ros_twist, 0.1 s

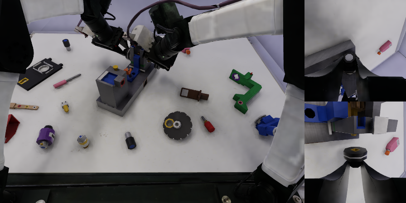R 435 -90 86, 63 25 -74, 76 -41 51, 24. L 515 58 82, 41 -25 -87, 76 -42 49, 24. Camera -85 -25 483, 64 -4 -76, -3 -100 3

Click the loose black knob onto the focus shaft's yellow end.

right_twist: {linear: {x: -0.004, y: -0.001, z: -0.002}, angular: {x: 0.00, y: 0.00, z: 0.00}}
right_gripper: {position: 0.000}
left_twist: {linear: {x: 0.000, y: 0.000, z: 0.000}, angular: {x: 0.00, y: 0.00, z: 0.00}}
left_gripper: {position: 0.000}
